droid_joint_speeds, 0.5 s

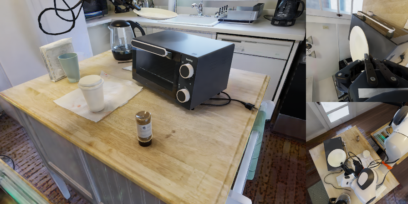R joints 11 27 3 -90 -61 98 27, 684 -60 311, 11 -85 -52, -7 52 -85, 5. Camera 14 -558 405, 70 46 -54, 53 -85 -4

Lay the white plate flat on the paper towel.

[0.14, -0.59, 0.16, -0.88, -0.28, 0.51, 0.07, 1.00]
